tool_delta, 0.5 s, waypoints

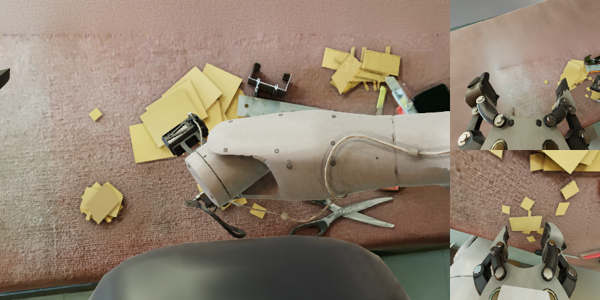R 10 905 124, -1 100 0, 79 1 61, 70. L -350 666 263, 19 55 81, 97 2 -24, 121. Camera 928, 0 98 21, 100 0 0

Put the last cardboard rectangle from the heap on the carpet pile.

R499499512499500499488
